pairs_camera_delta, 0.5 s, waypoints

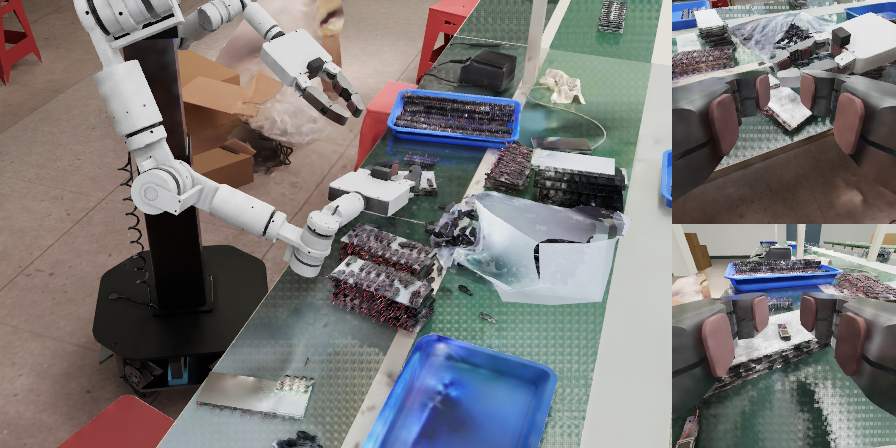R 173 -135 2084, 45 -30 84, 88 28 -38, 43. L 40 -275 2112, 67 71 -22, -67 44 -59, 44. Base. Camera 1131, 0 -83 -56

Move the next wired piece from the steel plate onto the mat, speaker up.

R: position x=-1 y=+6 z=+4 rotation rx=-0.1 ry=+0.0 rz=+0.2 grip=-1 | L: rotation rx=+0.0 ry=+0.1 rz=+0.0 grip=+1 | base forward=+0 left=+0 turn_left=+0.0
